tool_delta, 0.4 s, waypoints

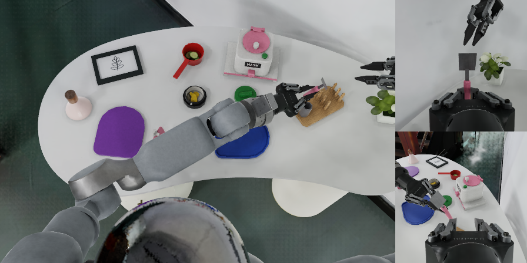R 426 901 545, -66 64 40, 51 0 86, 35. L 323 974 534, 84 30 46, 39 26 -88, 14. Camera 1143, 0 92 39, 100 0 0

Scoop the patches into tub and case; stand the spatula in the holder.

R500500500500500500501 L491502508497499483486
